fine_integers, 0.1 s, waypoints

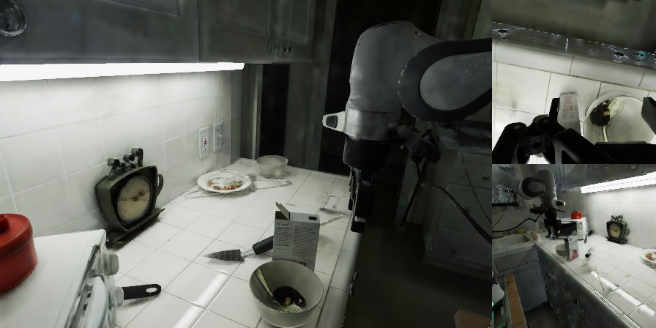R 416 -21 195, -1 0 -100, -22 98 0, 82. Camera 382 536 492, 42 -84 -34, -89 -45 2
41603,-2132,19540,3400,-31125,5,8199

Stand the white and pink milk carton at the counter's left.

49253,-3167,19484,3750,-30883,76,8069
